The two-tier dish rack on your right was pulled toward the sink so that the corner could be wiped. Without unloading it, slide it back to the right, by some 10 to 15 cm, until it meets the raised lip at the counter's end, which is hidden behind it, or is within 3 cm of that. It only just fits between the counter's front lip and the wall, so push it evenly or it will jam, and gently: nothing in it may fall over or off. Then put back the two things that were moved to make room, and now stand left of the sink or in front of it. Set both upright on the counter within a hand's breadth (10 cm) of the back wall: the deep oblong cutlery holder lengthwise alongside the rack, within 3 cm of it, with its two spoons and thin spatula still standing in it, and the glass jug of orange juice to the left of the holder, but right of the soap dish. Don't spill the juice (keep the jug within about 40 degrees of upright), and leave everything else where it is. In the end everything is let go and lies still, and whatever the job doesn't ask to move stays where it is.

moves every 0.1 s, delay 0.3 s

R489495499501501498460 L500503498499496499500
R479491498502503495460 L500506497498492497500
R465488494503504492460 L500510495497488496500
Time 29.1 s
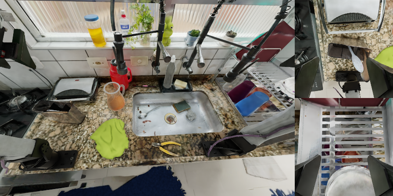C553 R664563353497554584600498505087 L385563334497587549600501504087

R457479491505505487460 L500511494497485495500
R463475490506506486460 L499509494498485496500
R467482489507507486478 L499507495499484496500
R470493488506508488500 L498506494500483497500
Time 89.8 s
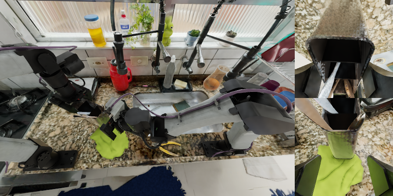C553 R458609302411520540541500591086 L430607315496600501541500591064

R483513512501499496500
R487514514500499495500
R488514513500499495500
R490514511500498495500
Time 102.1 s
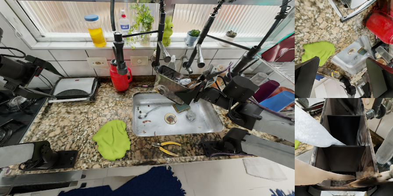C553 R542588335418503558558496582063 L408580326514590541537457583086

R538550492484500493490
R527548492484499494490
R524549489483498495490
R525550487482498497490
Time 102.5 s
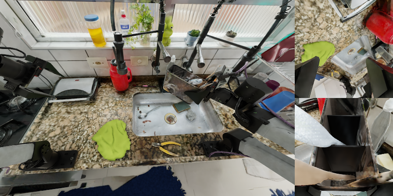C553 R552589336421503561561493579063 L408580326514590541536457583086

R532549488482501498490
R536549490482503500490
R533549488481502502490
R528549487480501504490
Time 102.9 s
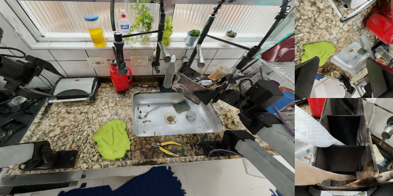C553 R566591338427504568567489573063 L408580326514590541536457583086

R527549487481502507490
R526547488482503509490
R525546489482504511490
R526547490483505514490
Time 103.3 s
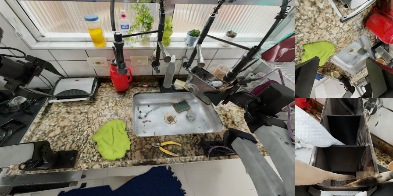C553 R582593339437506577576484563063 L408580326514590541536457583086

R525545491485506515490
R528543492486507516490
R514538491488503516490
R514533492491504515490
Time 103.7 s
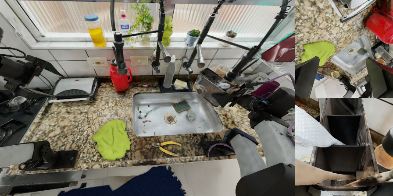C553 R596598340448509585583483553063 L408580326514590541536457583086

R521529493493507514490
R527529495492511514490
R538529497491516513490
R552530500490523511490
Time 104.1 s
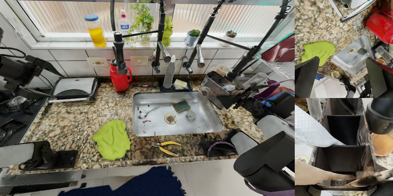C553 R604602339452508587587487549063 L408581326514590540536457583086

R555530501488526510490
R566529504486531509490
R577526505486536508460
R575525505486535507460
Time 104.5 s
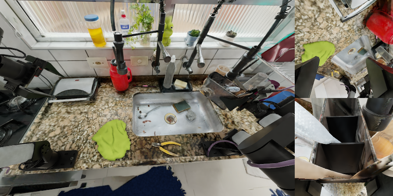C553 R606601337447500585584488552065 L408581326514590540536457583086

R500500500500500500460
R500500500500500500460
R500500499500501500460
R502506499497502504460
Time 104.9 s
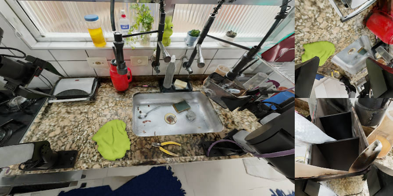C553 R609602338449500586585488551071 L408581326514590540536457583086

R504511498494503509460
R503513498494503510490
R503513497494503510490
R502514497493503510490
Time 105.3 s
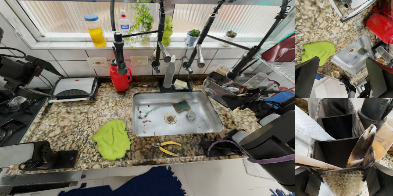C553 R608599338448500585583479551069 L408581326514590540536457583086

R502515496493503511490
R502516496493503511490
R502517495492503512490
R501518495492503513490
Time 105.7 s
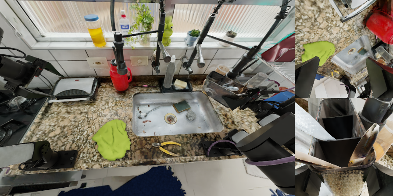C553 R608598338448500585583476551068 L408581326514590540536457583086

R501519495491503514490
R501519494491503514490
R501521495491503515490
R502521495490503515490
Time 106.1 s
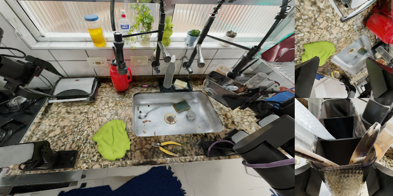C553 R608597338448500585582474550068 L408581326514590540536457583086

R502522495490503516490
R502522495490503516490
R503523495490503516490
R503523495490503516490
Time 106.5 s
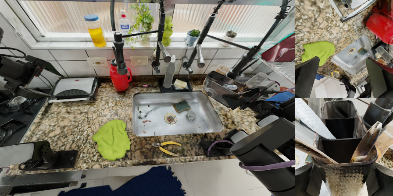C553 R607596337448500585582472550067 L408581326514590540536457583086

R503523496490503516490
R503523496490503516490
R495527499487504518490
R489532500485504520490
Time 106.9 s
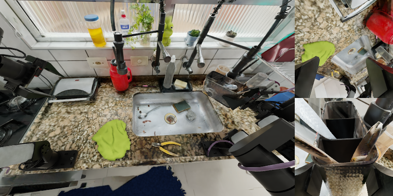C553 R607596337448500585582472550066 L408581326514590540536457583086

R483539498481504524490
R482546496477505528460
R484543495478504528460
R487546493476505529460
R488550492475505531490
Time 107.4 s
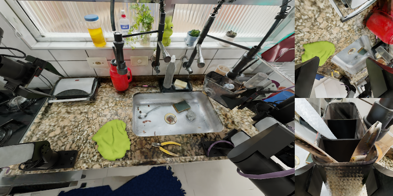C553 R605597338449501586583473549064 L408581326514590540536457583086

R488550491475504531490
R489549491476504530490
R491546490477504529490
R492545490478504528490
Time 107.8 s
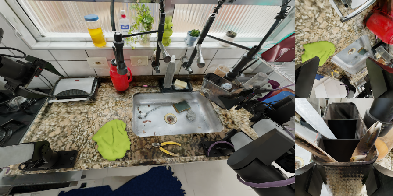C553 R604600338452503588586480548064 L408581326514590540536457583086

R492543490479504527490
R494541491480504524490
R495538491481504522490
R495537490482504521490
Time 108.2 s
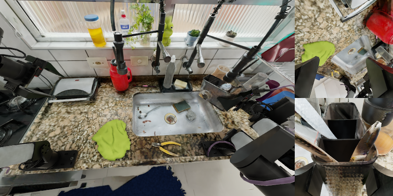C553 R605604338454505589588490546064 L408581326514590540536457583086

R493532490484503520490
R490527491486501520490
R488524491487500520490
R487524491487499520490
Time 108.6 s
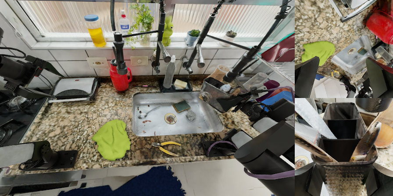C553 R607608338459508591591495542064 L408581326514590540536457583086

R487524491487499520490
R487524491487499520490
R487522491488499519490
R488518492490499516490
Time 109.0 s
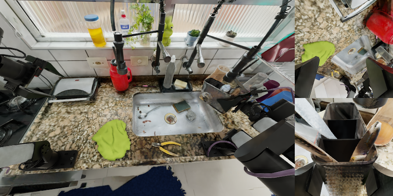C553 R608608338460509591591496541064 L408581326514590540536457583086

R489513493493499512490
R490510493495499510490
R491508494495499508490
R491507495496499507490
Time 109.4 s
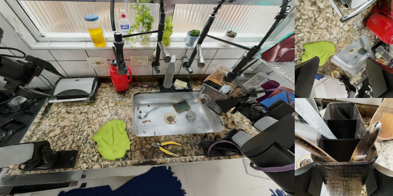C553 R607612338459511591591507540064 L408581326514590540536457583086

R492506496497498505490
R494503498499498503490
R496501499
R497499500
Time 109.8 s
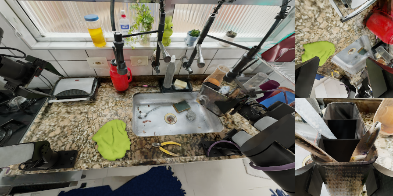C553 R606613337459513590591513539064 L408581326514590540536457583086

R498498500
R499498500
hold
hold
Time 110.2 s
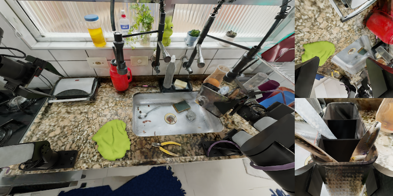C553 R605615336459513590590517539064 L408581326514590540536457583086

hold
hold
hold
hold
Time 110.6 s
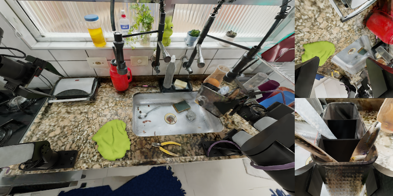C553 R605614336458513590590517540064 L408581326514590540536457583086

R501495501502500497490
R501491502504500495490
R501487503506500492490
R501485504507500491490
R505486505507501490490
R509489506506502491490
R517491506505505492490
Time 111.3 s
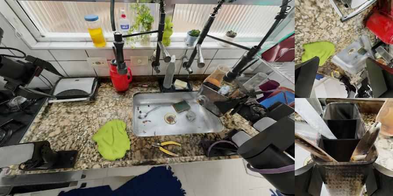C553 R605613336458512590590514541064 L408581326514590540536457583086

R523492506504508493490
R529493506504510494490
R534494505503512495490
R536494505503512495490
